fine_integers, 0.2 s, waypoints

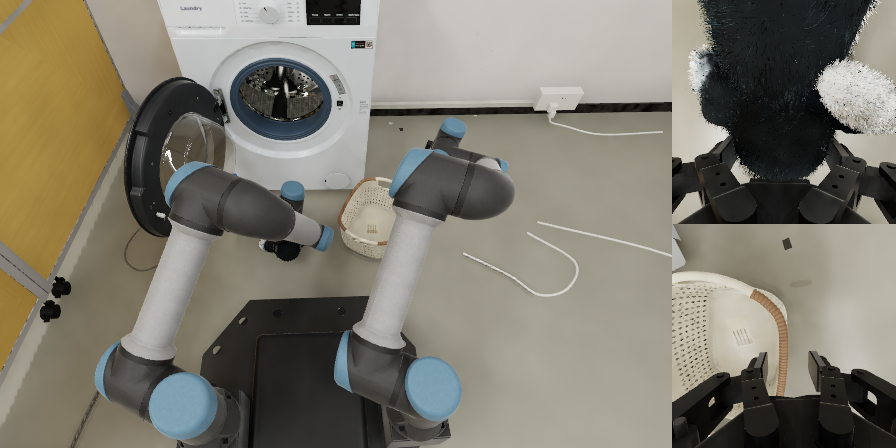R 727 -404 237, -4 19 -98, -38 -91 -16, 38. L 602 83 98, -12 15 -98, 14 -98 -16, 78. Camera -182 -39 1388, 56 -4 -83, -6 -100 0
72710,-40380,23662,-29024,5633,1079,3817,60215,8255,9787,-29724,-2270,1643,7758

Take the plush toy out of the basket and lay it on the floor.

72696,-40377,23755,-29001,5839,1024,3811,62775,9091,10287,-29735,-2277,1590,3755
